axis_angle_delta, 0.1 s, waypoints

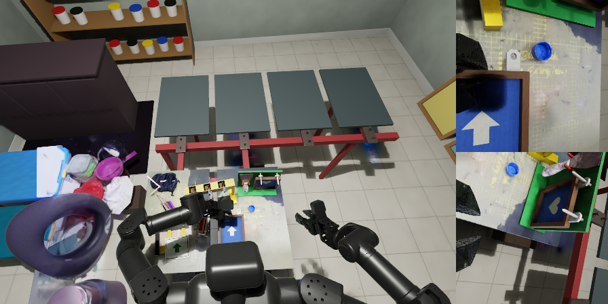R 313 -353 232, 55 17 -82, 29 -96 0, 29. L 354 -4 74, -2 -51 -86, -100 1 2, 12. Camera 66 -2 1351, 48 0 -88, -4 -100 -2

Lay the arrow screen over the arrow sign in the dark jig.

right position: 0.1 0.0 -0.1; rotation: 0.48 0.88 0.02 0.6; gripper: 3.0
left position: -1.7 8.1 6.0; rotation: 0.62 -0.65 0.45 1.3; gripper: 0.0
